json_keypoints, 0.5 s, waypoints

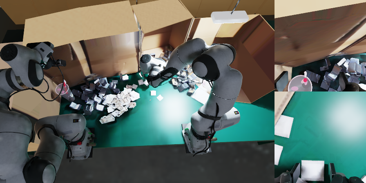R 428 -99 28, 11 -11 -99, -72 -69 0, 56. L 350 470 394, 47 -2 -88, 3 -100 4, 89. Camera -219 4 1156, 44 -1 -90, -4 -100 -1
{"right": {"points": [414.9, -86.3, 146.7, 455.0, -73.0, 28.1, 400.2, -125.7, 28.1]}, "left": {"points": [293.7, 472.2, 499.7, 351.6, 415.5, 395.7, 347.9, 524.7, 391.5]}}

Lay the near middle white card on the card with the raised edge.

{"right": {"points": [418.6, -82.5, 132.2, 458.0, -68.4, 13.5, 402.3, -119.8, 13.1]}}
